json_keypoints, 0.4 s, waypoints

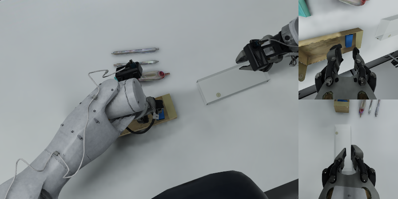R 426 -332 85, 1 75 -66, 100 2 4, 14. L 396 -57 59, -4 -32 -95, -12 -94 32, 30. Camera 196 28 1259, 19 -7 -98, -35 -94 0
{"right": {"points": [425.0, -422.3, 164.0, 409.1, -332.3, 84.5, 442.8, -331.6, 85.7]}, "left": {"points": [400.8, -19.4, 172.6, 392.9, -81.0, 66.9, 399.0, -33.8, 50.9]}}

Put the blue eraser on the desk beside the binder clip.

{"right": {"points": [409.7, -456.8, 159.7, 387.9, -363.4, 85.6, 421.6, -361.6, 85.7]}, "left": {"points": [400.0, -24.9, 166.3, 392.2, -88.2, 61.8, 398.1, -42.5, 45.2]}}
